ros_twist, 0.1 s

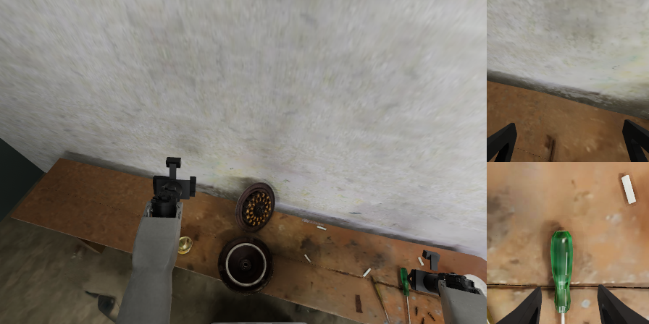R 310 -577 74, 27 -7 -96, -23 -97 1, 47. L 595 294 333, 78 9 -62, 1 -99 -13, 89. Base. Camera 162 59 1063, 57 0 -82, 0 -100 -1

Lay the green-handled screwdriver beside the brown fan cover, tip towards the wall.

right_twist: {linear: {x: -0.015, y: 0.013, z: -0.074}, angular: {x: 0.08, y: 0.07, z: -0.10}}
right_gripper: {position: 0.048}
left_twist: {linear: {x: 0.000, y: 0.000, z: 0.000}, angular: {x: 0.00, y: 0.00, z: 0.00}}
left_gripper: {position: 0.089}
cmd_vel: {linear: {x: 0.000, y: 0.000}, angular: {z: 0.00}}
